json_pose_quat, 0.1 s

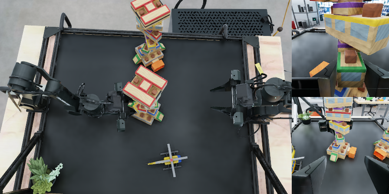R 3 -235 199, 1 94 -33, 100 -1 -1, 57. L -9 28 96, 15 -98 -14, -99 -15 0, 31. Camera -223 -13 959, 28 2 -96, 5 -100 0
{"right": {"position": [0.003, -0.235, 0.199], "rotation": [0.410, -0.581, -0.572, -0.409], "gripper": 0.057}, "left": {"position": [-0.009, 0.028, 0.096], "rotation": [0.428, 0.571, -0.494, 0.497], "gripper": 0.031}}

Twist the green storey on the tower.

{"right": {"gripper": 0.058}, "left": {"position": [-0.010, 0.028, 0.096], "rotation": [0.410, 0.588, -0.474, 0.512], "gripper": 0.000}}
